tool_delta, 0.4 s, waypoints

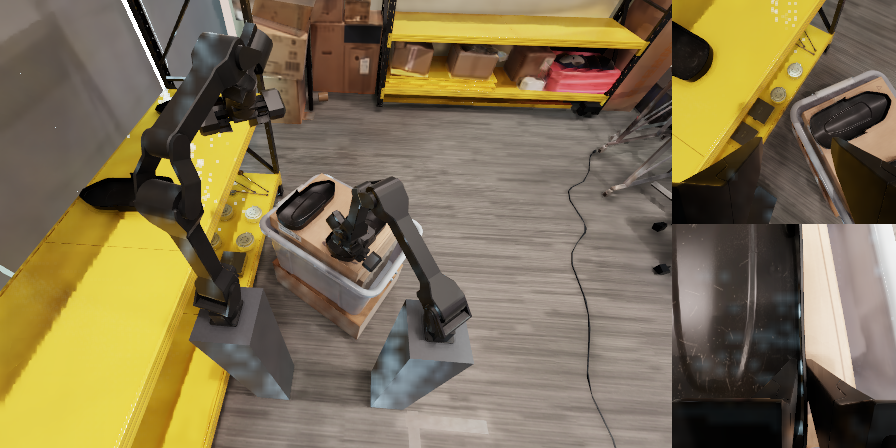R 96 933 587, 24 92 32, 72 6 -69, 3. L -220 427 620, -29 83 47, 88 4 47, 43. Camera 799, 1 79 61, 100 -1 0

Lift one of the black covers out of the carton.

R504500491501500499497 L500500500499500500501
